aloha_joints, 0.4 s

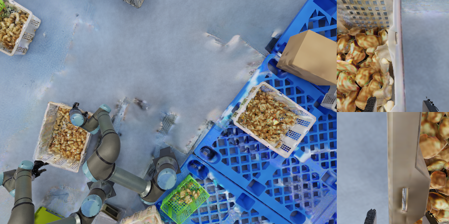R joints 118 -28 86 -175 -78 -18, 613 277 138, 29 38 -88, -76 65 3, 48. L joints 129 -57 111 -121 -97 -8, 281 608 221, -24 -34 -91, -76 65 -4, 48. Camera 549 -442 1749, -13 3 -99, -34 -94 1
[2.257, -0.989, 1.940, -2.114, -1.692, -0.143, 0.55, 2.053, -0.482, 1.496, -3.054, -1.370, -0.320, 0.55]

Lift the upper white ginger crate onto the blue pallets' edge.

[2.252, -0.927, 1.992, -2.230, -1.694, -0.147, 0.55, 2.053, -0.479, 1.495, -3.055, -1.370, -0.319, 0.55]
